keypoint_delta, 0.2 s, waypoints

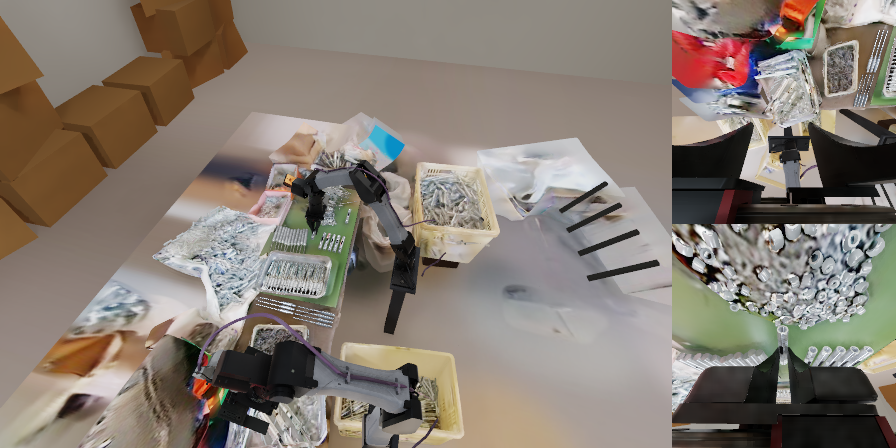R -87 1075 955, 1 100 -2, 97 -2 -23, 12. L -158 792 213, -45 88 13, 25 -1 97, 87. Camera 1091, 0 73 68, 100 0 0

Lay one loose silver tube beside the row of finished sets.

R501491499506498501483500506 L500500500
